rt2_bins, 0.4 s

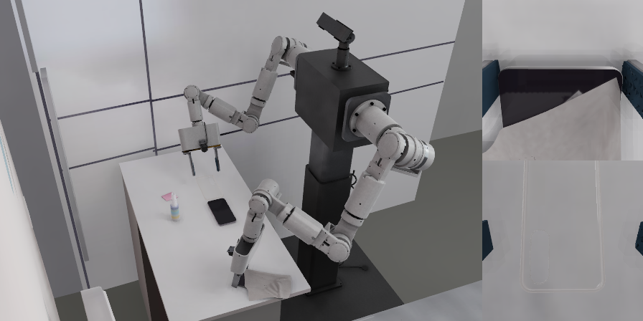R 420 -237 64, 1 54 -84, 100 -1 1, 93. L 467 294 14, 13 -12 -98, -68 -74 0, 75. Camera 872 1410 1275, -28 -78 -56, -94 34 0

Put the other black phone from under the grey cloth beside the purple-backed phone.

0 128 128 128 128 128 128 0 128 128 132 128 128 129 162
